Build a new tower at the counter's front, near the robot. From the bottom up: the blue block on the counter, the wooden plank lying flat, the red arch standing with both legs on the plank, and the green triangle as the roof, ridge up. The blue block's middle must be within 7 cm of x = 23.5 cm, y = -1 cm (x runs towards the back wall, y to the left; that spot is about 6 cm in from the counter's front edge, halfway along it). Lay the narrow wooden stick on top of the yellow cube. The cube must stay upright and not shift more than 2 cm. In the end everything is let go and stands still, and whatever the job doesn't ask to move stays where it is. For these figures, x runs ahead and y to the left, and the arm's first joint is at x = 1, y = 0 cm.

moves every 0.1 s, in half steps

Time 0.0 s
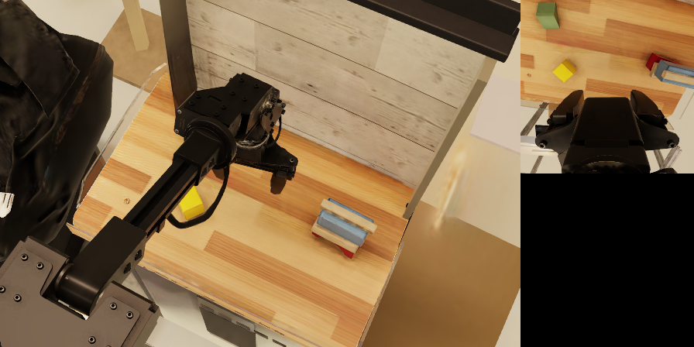C567 R498690332499600495404501527051

R511502498500484500487
R520500504506468499487
R530502503506464499492
R535502498506466499500
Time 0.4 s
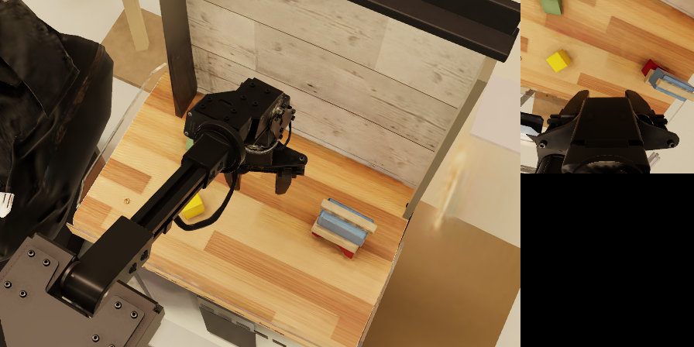C567 R500691331499600494400499508039

R537502498507466497500
R539502498507466497500
R539502500507466497500
R541500501507466497500
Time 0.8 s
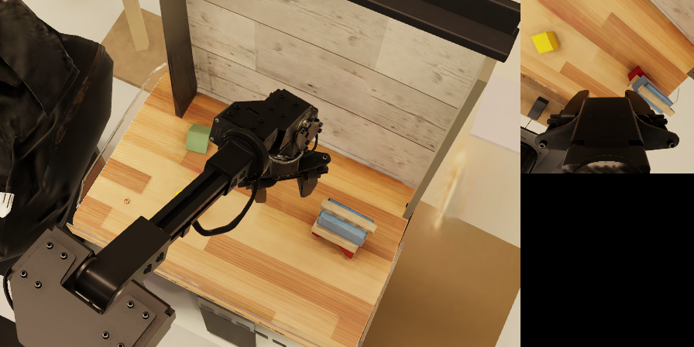C567 R507692329499600495402498479038

R541500499507464497500
R541504499505464497500
R542504497505466497500
R541504499505466497500
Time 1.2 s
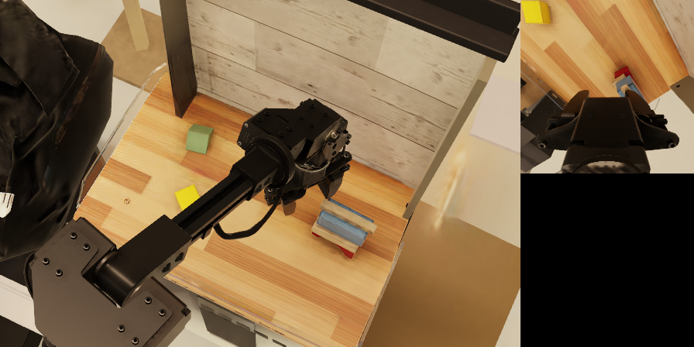C567 R514693327499600495411497454038

R542504497505466497500
R541506499505464497500
R539508500507466497500
R534508503509470498500
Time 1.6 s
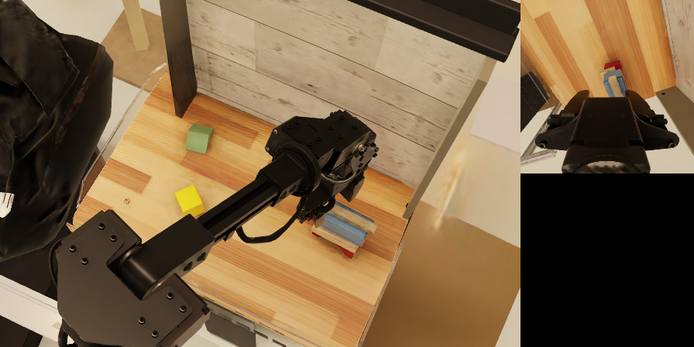C567 R520695325500600496425497434038

R524504503506482499500
R520502504506484499500
R517502506507482497500
R517504506505482497500
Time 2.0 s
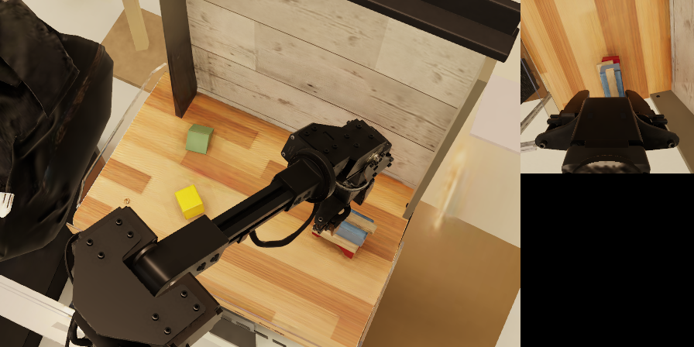C567 R523697324499600496436497423038

R517504506505482497500
R515506507507476497500
R514508509507470497500
R510506510506480499500
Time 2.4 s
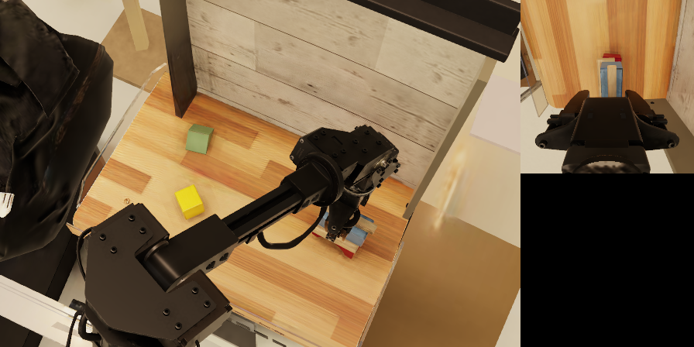C567 R525699324499600497451496413038

R506500510507494497500
R506496510507500497500
R506494510505500497500
R504494509505500497500
R504494509505498497500
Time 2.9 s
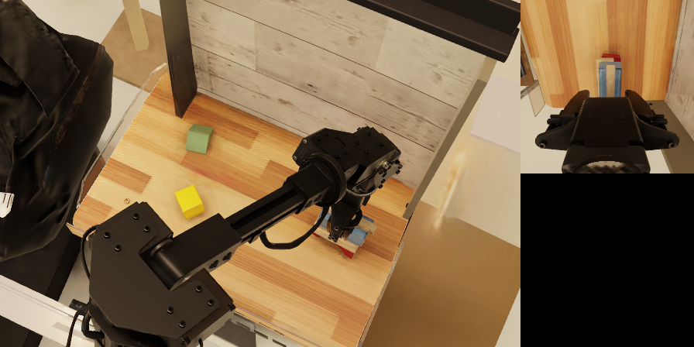C567 R526699324499600497452497413038

R503496507
R503496507
R501498504
hold
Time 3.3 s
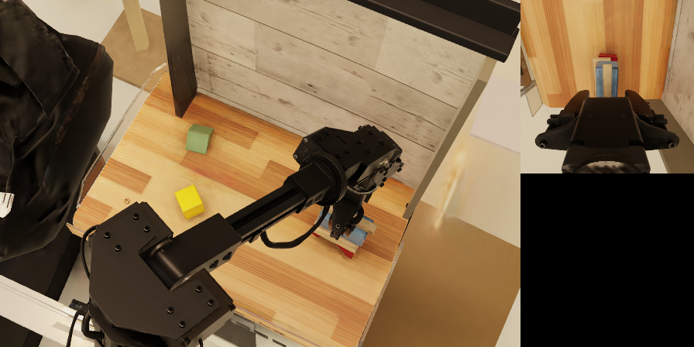C567 R526699325499600499452499413038

hold
hold
R498504500
R496510499
R497516497
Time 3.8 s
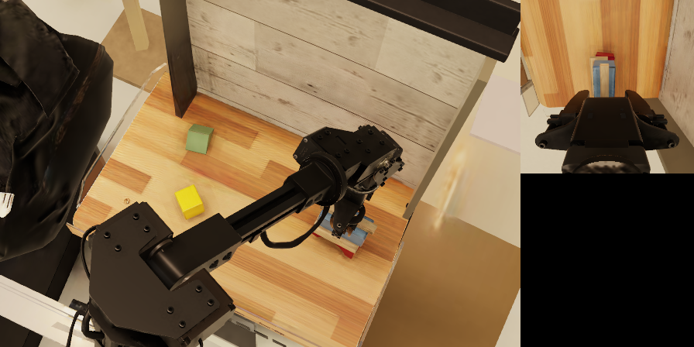C567 R527699325501600500452500412038

R497518497
R491520494497500505500
R493520494
R493522494
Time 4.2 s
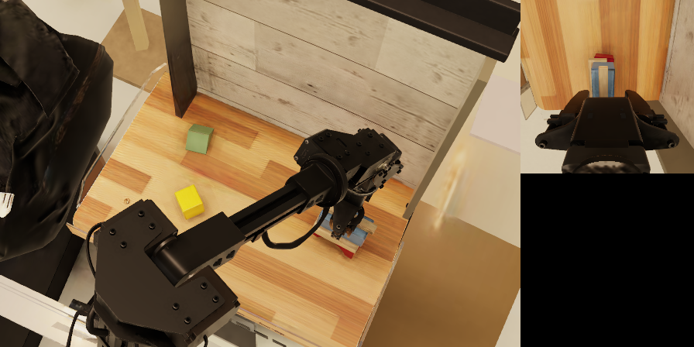C567 R527701326501600501452501412038

R495516495498500502462
R495510495498500502462
R495508495498500502476
R495506495498500502492
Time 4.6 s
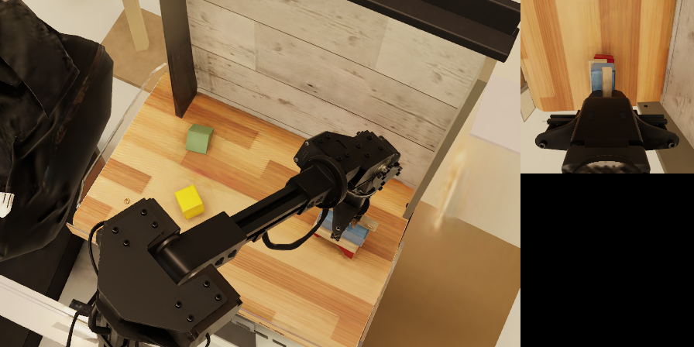C567 R527702325501600501452501412009

R495506495498500502492
R495506495498500502492
R497506495
R497506495
R497504497
R497504497
R498502498
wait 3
R500484502
R503466503502500498492
R475468511503496497492
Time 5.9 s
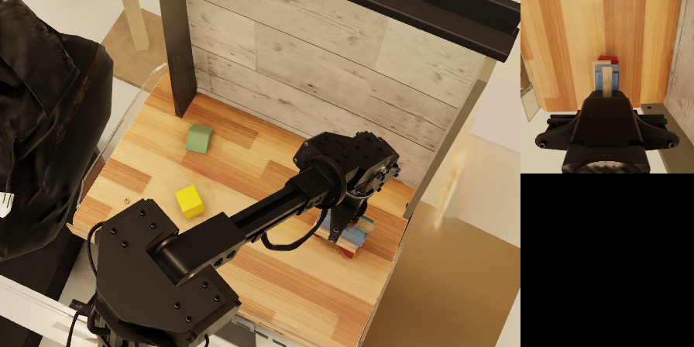C567 R525701324499600499452499412009

R449474519503492495492
R461478520505492495492
R454484525505492497492
R442488524505494497492
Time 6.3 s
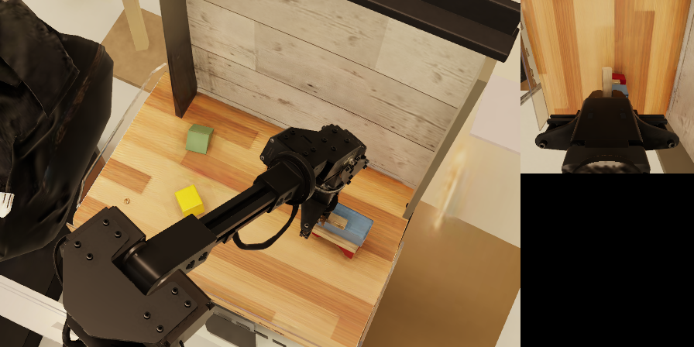C567 R516700326498600498455497411009

R433490526505492497492
R430490528505490495492
R430494530505490495492
R430494530505490497492
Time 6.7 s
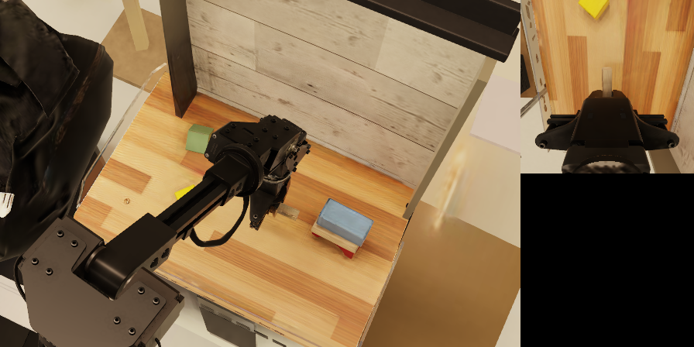C567 R502702329498600498459497409009

R428500529507488497492
R428502527507488497492
R429504525505490497492
R437508525505490497492
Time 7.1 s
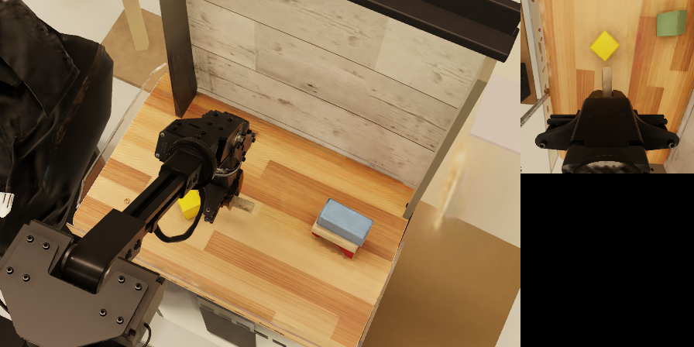C567 R489705332499600498463497407009

R446512523504490499492
R457512519504492499492
R466510517502494498492
R475506513
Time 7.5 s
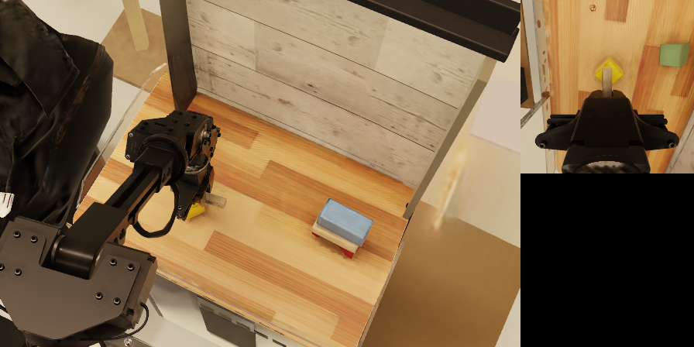C567 R481707334499600498467498406009

R481506514504496501492
R487508512504496499492
R489508512504494499492
R489508512502494498492
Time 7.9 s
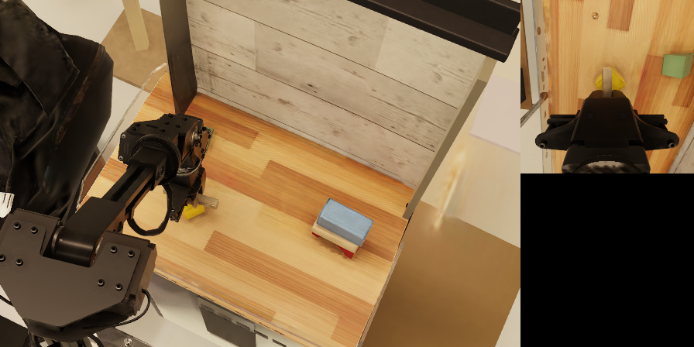C567 R479710334499600498469498405009

R491508512
R489508512504496499492
R491504512
R495498511
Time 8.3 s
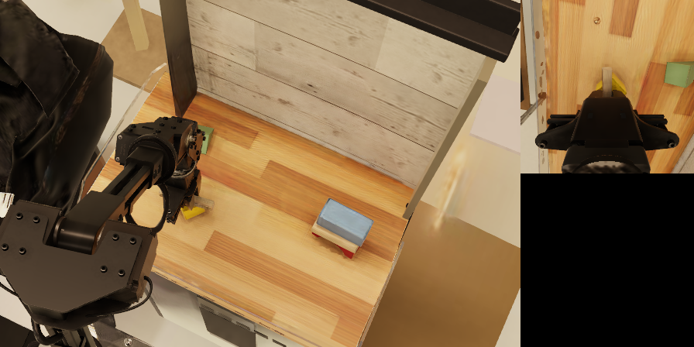C567 R478712334499600498472497404009

R498494510
R498494510
R499494512
R499492512
R500494510
R501496506
R501496504
R499496504
hold
R505502505
R508506508504502499492
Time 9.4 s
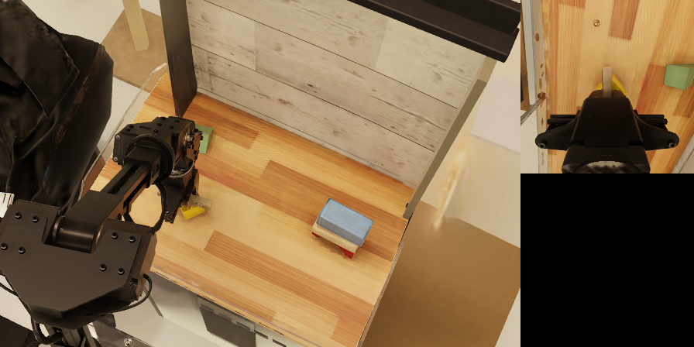C567 R477712335499600498472498404009

R510506508
R506510501
R504514499
R504510499498500500516
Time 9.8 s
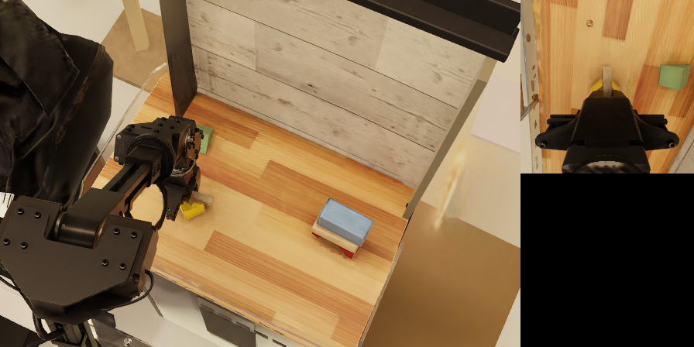C567 R477713336500600501472501404009

R503508497498500502516
R503506497498502502512
R504502499
R505502497
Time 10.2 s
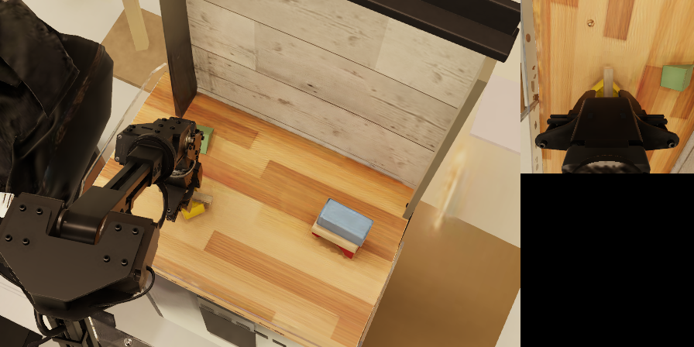C567 R478714336500600500471500404023

R504502499
hold
R502502498
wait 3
R500486500
R502470502
R519458498502502500528
R538448496504506499528
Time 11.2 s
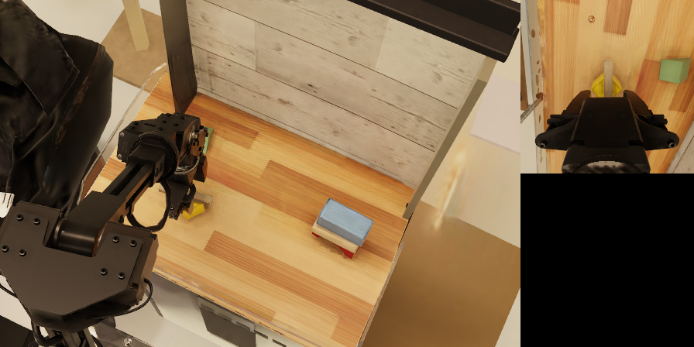C567 R480710335499600499470499405042

R557454490502508498516
R569462486502508498500
R569470484502510498500
R571476485500510498500
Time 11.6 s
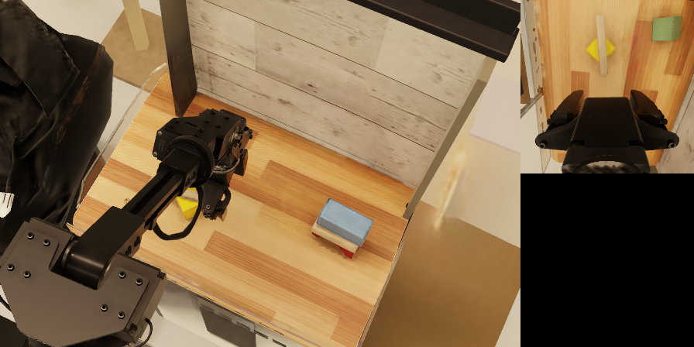C567 R490705333500600500466500406050

R574480481500510500500
R570484480500510500500
R572486481498510500500
R574488481498508500500
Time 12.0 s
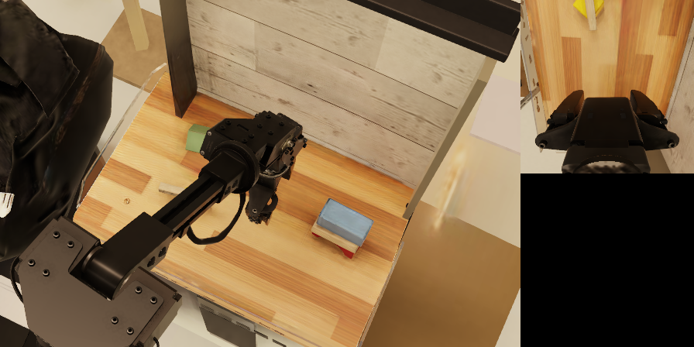C567 R505701330500600501460501408050

R570492480500508502500
R564496481498510502500
R552496485498510502500
R544498487500506502500
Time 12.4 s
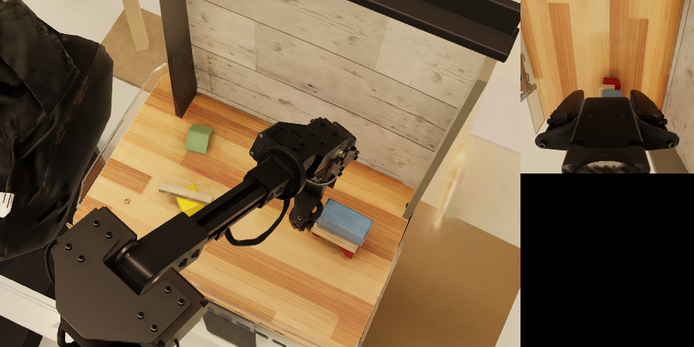C567 R517700328500600501456501410050

R536500487
R524498491498504500500
R518500494
R513504495500504502500
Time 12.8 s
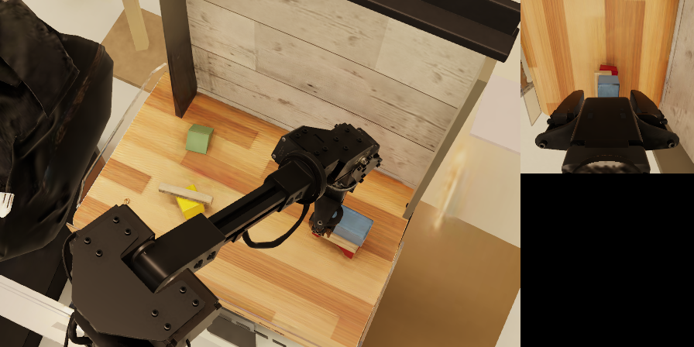C567 R522700326501600501454501411050

R513504495
R513504495
R515504495498502502500
R513504495
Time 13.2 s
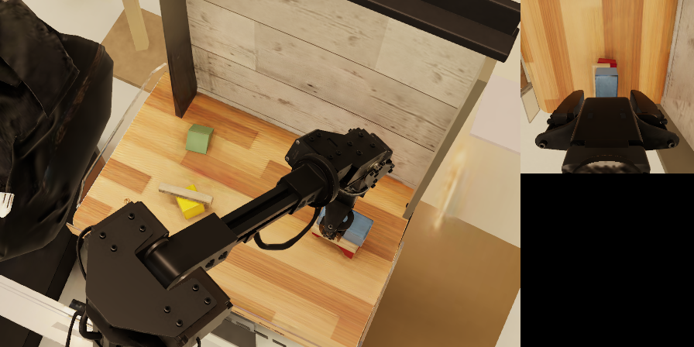C567 R525701325500600500452500413050

R509502496
hold
hold
hold
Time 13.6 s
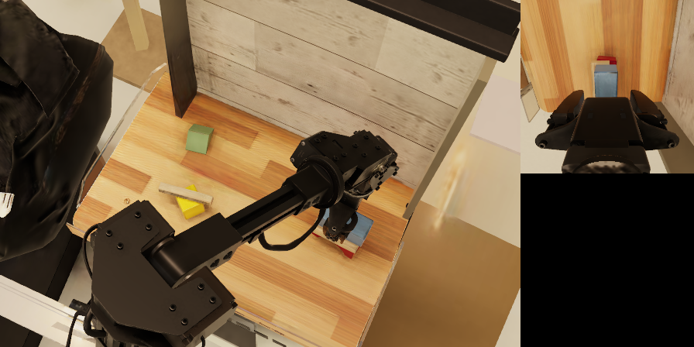C567 R525701325500600500451500413050

hold
hold
hold
R500506502500502500500
R500512502
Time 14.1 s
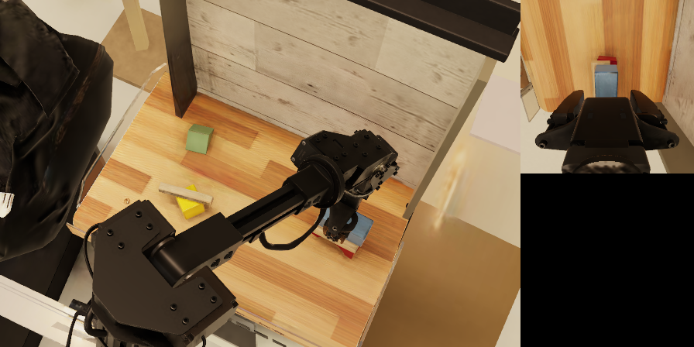C567 R525701325499600499451499413050

R502514500
R500516500500500498500
R500518500
R498518500
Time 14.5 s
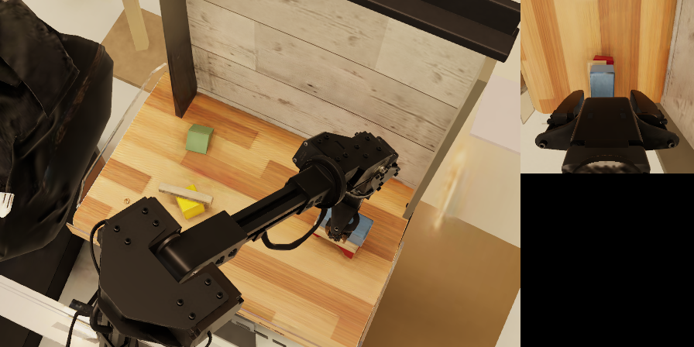C567 R526703326501600501451501413050

R497520497500502502491
R497520497500502502491
R497518495500502500495
R497512495500502500474
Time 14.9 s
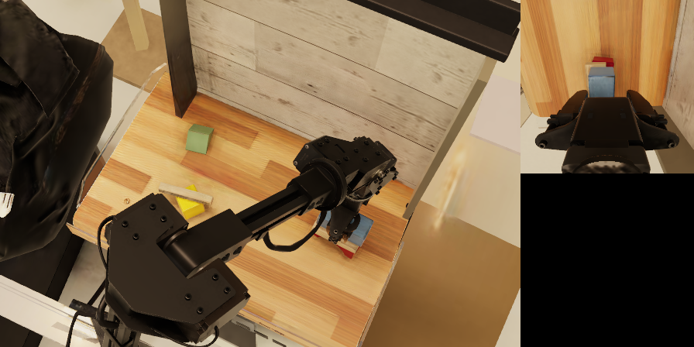C567 R526706326501600501451501413042

R497508495500502502474
R497506497500500500485
R497506497500500500490
R498504498500500500490
R497506497498502502490
R497506497
R498504498
R498502498
hold
R498486500
R500470500
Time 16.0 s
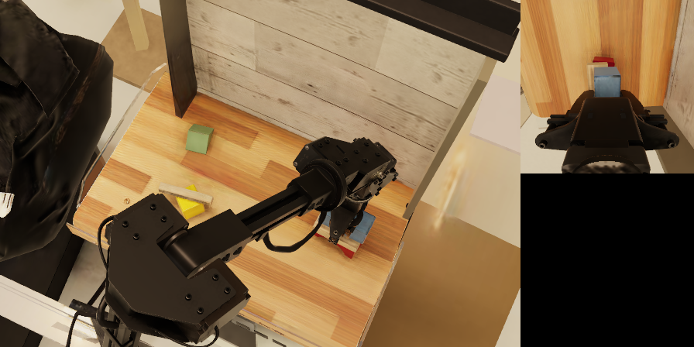C567 R526706325500600500451500413027

R481462504502510500490
R461456508502520498490
R442460512503522497490
R425470514505518497490
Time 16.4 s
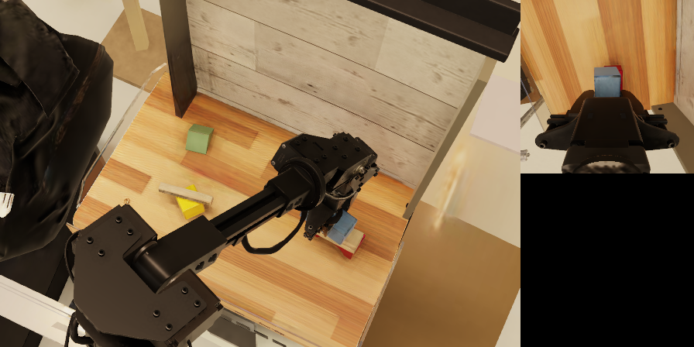C567 R521702325500600500439499421027

R440478513505510497490
R444496512505510497490
R442514512505516497490
R449516509502512498490
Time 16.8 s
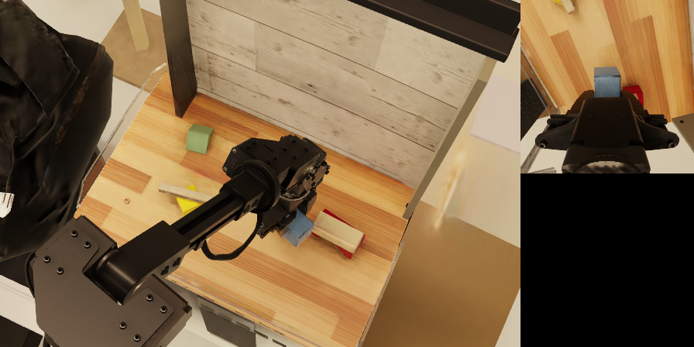C567 R507704325499600499429499430027

R465520511502508498490
R479524512502510498490
R482528506500510500490
R485526505500508500490
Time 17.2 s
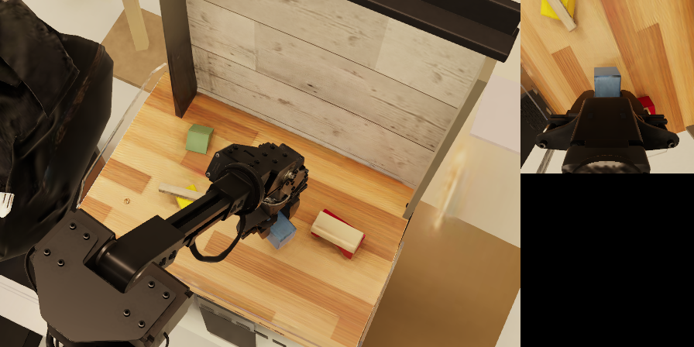C567 R504709326500600500423500436027

R489518506
R492512507500506500490
R494510507500508498490
R496510507502508498490
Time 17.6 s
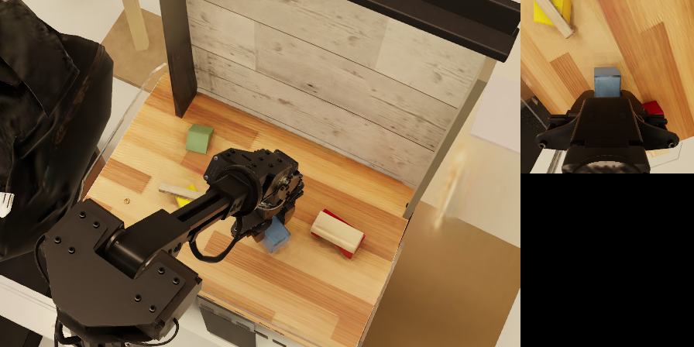C567 R503713326500600500420500440027

R496510507502508500490
R497510505500508500490
R497510505500506498490
R498504508
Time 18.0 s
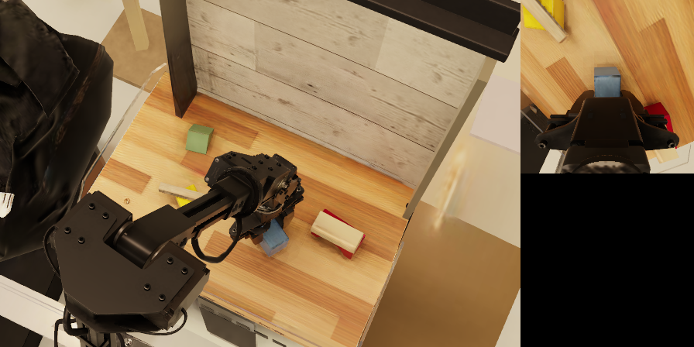C567 R502716326500600500417500445027

R498498508
R498494508
R498494508
R498494508
R499494506
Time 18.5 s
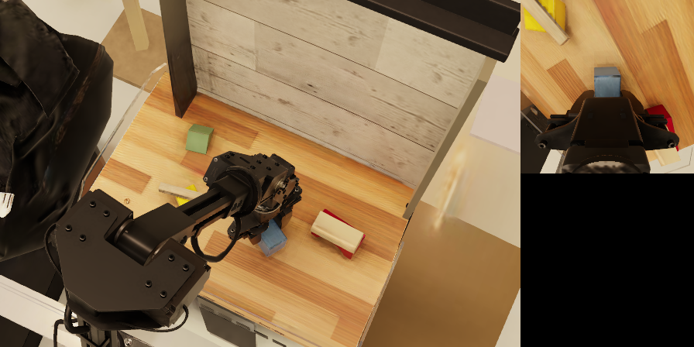C567 R502716326500600500417499445027

R499496504
R501496504
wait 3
R500506498500502500490
R505510497
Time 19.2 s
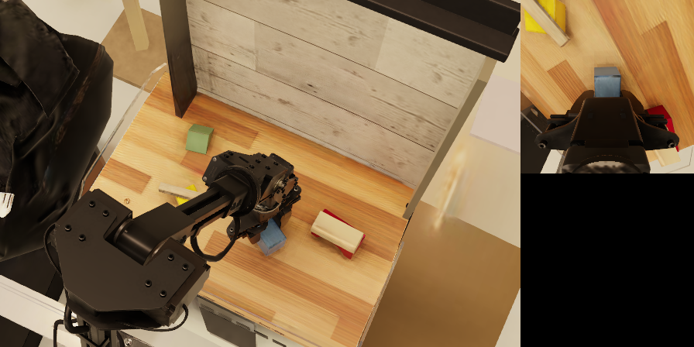C567 R502716326500600500417500445027

R507512497502502500490
R505512497
R505514497
R503510495498502502515
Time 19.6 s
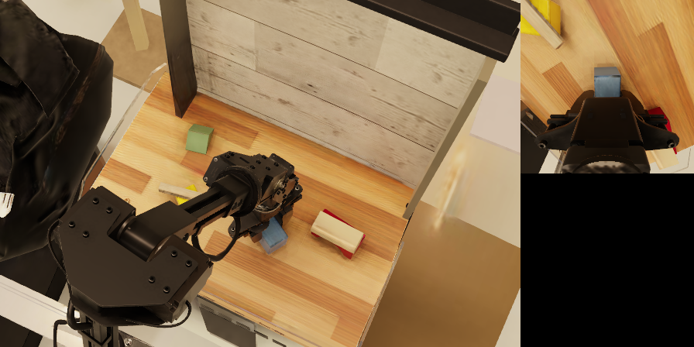C567 R502717327501600501417501445029

R501508494498502502515
R503508495498502500511
R503506497
R503504497
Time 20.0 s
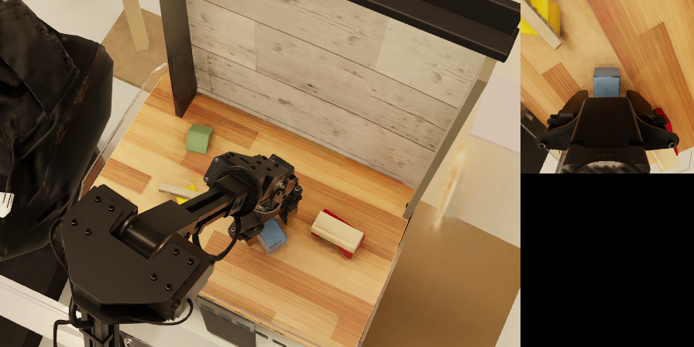C567 R502718327501600501416501445041

R501504496
R501504496
R501502496
hold
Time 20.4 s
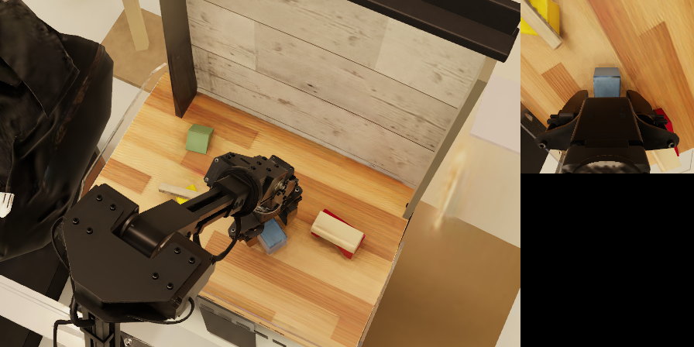C567 R502718327501600501416501445041

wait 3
R500478500
R500456500
R510444500502484500510
R522440503504470499510
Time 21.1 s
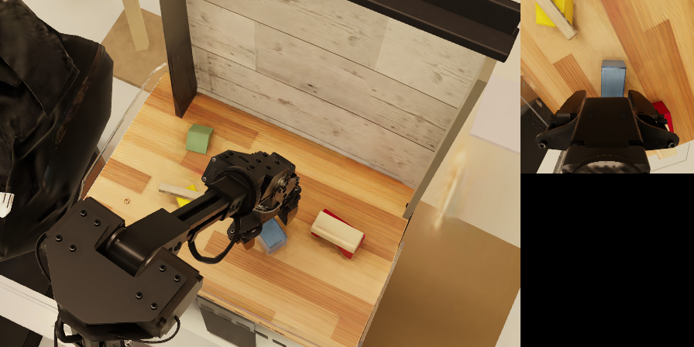C567 R502714325499600498418498442045

R549452502503468497506
R568462498503472497500
R556476498502482498500
R548488496502486498500
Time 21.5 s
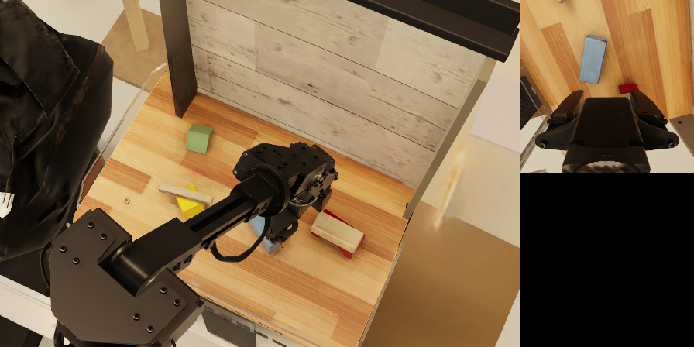C567 R512706325500600500432501426051

R544498495500484500500
R544500497500486500500
R537498498500488500500
R529498498500490500500
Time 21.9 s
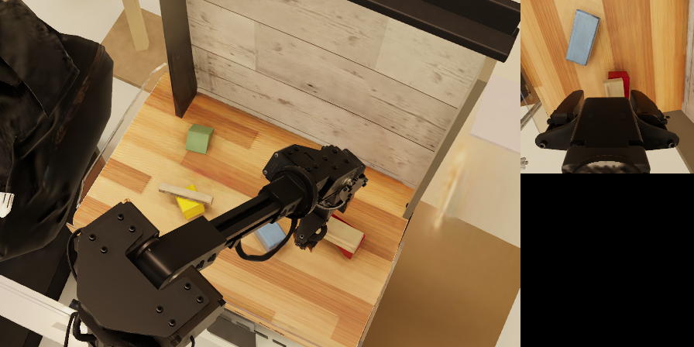C567 R519707324500600500440500420051

R523500499500488500500
R518504500500488500500
R516506501500488498500
R516504503500486498500
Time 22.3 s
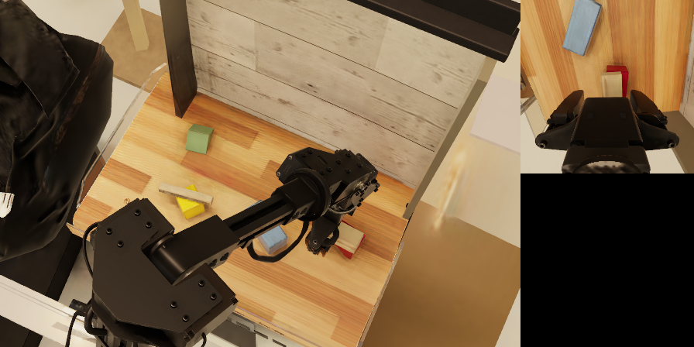C567 R522708323500600499446499416051

R516504503502486498500
R516504503502490498500
R511500505
R507498506
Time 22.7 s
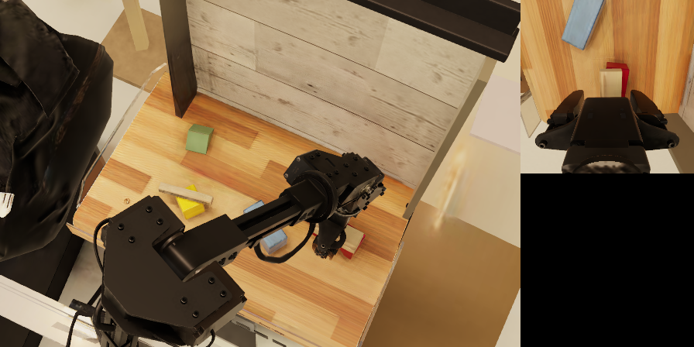C567 R523709322499600499450499413051

R507496506
R505496505
R505496505
R505494505
R503498505
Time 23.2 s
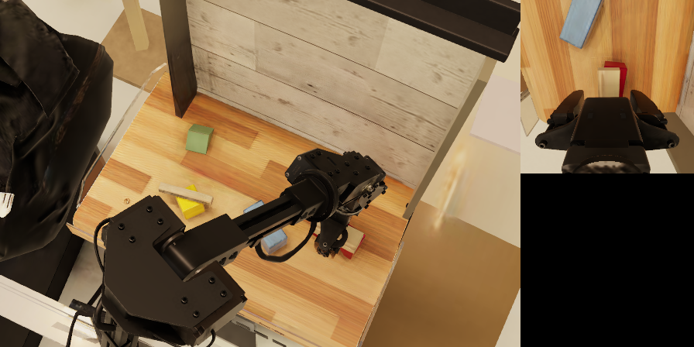C567 R524709323500600500451500413051

hold
hold
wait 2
R498504502
R496510501500498500500
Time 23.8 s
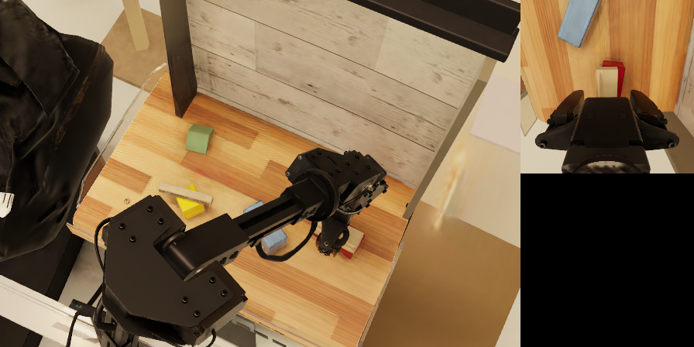C567 R524709323501600500451501413051

R495514503
R493518503498496502500
R491516502
R492514500498498502489
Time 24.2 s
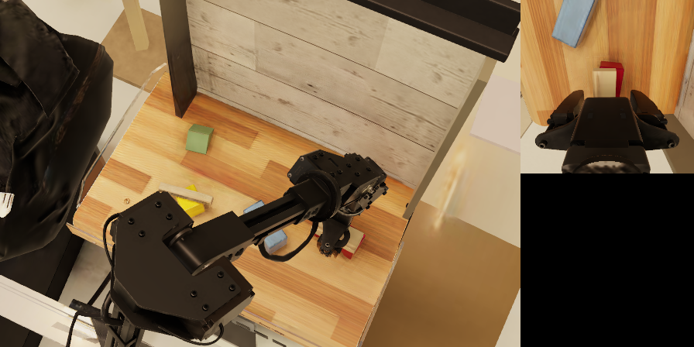C567 R525711324501600501451501413049

R494514501500500502489
R494512501500500502468
R494506501500500502474
R494504499500498502485
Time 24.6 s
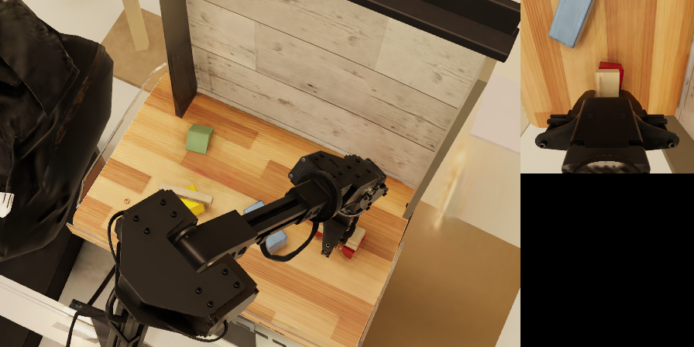C567 R525712324501600501451501413025

R494504499498498502491
R494502501498500502491
R494504499500500502491
R494504499
R496502499
R496502501
R496502499
hold
R498486500
R498472502
R483468502500516498490
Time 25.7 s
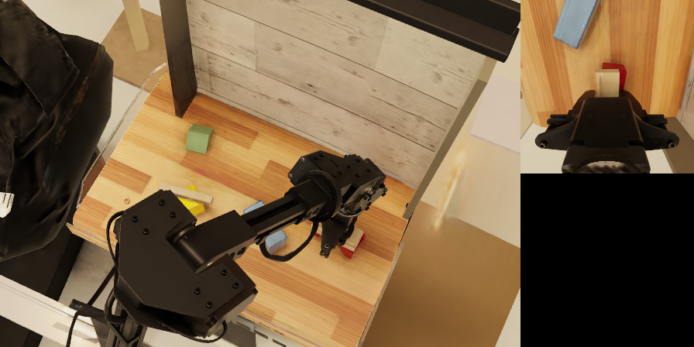C567 R524711324500600500450500414025

R470466508502530498490
R446472513502534498490
R438480513502532498490
R456486513503516497490
